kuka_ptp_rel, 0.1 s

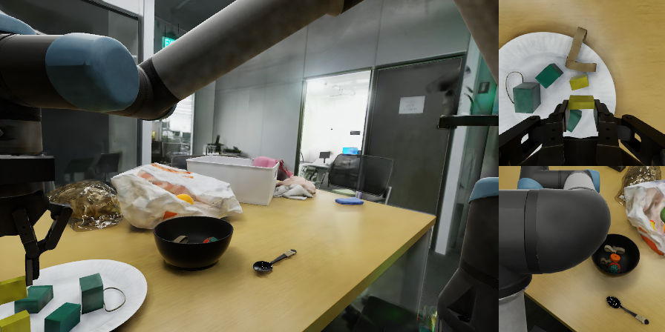R joints -149 -57 89 -121 -90 -140, 502 453 83, -1 0 -100, 16 99 -1, 29. Camera 95 492 276, 62 -77 -12, -77 -63 7

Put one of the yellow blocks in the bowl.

PTP_REL {A1 -0.01, A2 -0.04, A3 0.05, A4 -0.01, A5 0.00, A6 -0.01}
GRIP(0.0)
